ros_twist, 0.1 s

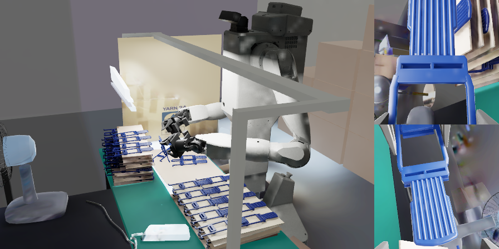R 454 -85 249, 66 73 -17, 44 -20 88, 61. L 501 44 235, 56 -77 -31, -44 4 -90, 56. Camera 950 1645 960, -31 -89 -34, -94 33 0

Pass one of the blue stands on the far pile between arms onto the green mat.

right_twist: {linear: {x: 0.028, y: -0.088, z: -0.018}, angular: {x: 0.27, y: 0.24, z: -0.34}}
right_gripper: {position: 0.062}
left_twist: {linear: {x: 0.076, y: 0.072, z: -0.090}, angular: {x: -0.26, y: 0.35, z: 0.53}}
left_gripper: {position: 0.030}
